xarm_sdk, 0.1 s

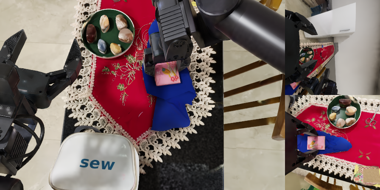R 486 -19 23, 0 1 -100, 20 -98 -1, 61. L 482 220 218, 96 -16 -23, -17 -99 -1, 103. Camera 158 17 846, 30 3 -95, 3 -100 -2
right.set_servo_cartesian([486.1, -18.9, 23.4, -179.6, 0.0, 11.3])
right.set_gripper_position(504)
left.set_servo_cartesian([482.1, 220.2, 218.4, -177.4, -76.5, -12.2])
left.set_gripper_position(850)

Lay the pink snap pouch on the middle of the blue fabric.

right.set_servo_cartesian([486.6, -18.7, 25.0, -179.6, 0.0, 10.9])
right.set_gripper_position(619)
left.set_servo_cartesian([495.6, 212.3, 197.7, -179.3, -69.9, -9.8])
left.set_gripper_position(524)
